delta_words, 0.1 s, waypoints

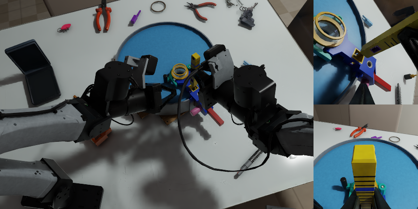R 58 570 391, -56 27 78, 81 -1 58, 14. L -7 614 358, 78 46 43, 62 -65 -44, 0. Camera 737, -6 88 47, 100 7 0

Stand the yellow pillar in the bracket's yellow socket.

R down 9 tipnear 1 close 14 L right 0 tipaway 1
